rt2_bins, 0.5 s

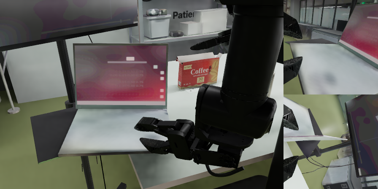R 176 201 329, 22 94 -26, 92 -29 -27, 58. L -92 509 184, 77 59 -24, -7 -30 -95, 41. Camera -593 638 542, 87 -25 -42, -30 -95 -5

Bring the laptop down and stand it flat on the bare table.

0 125 147 123 127 128 128 101 116 134 122 137 139 120 140
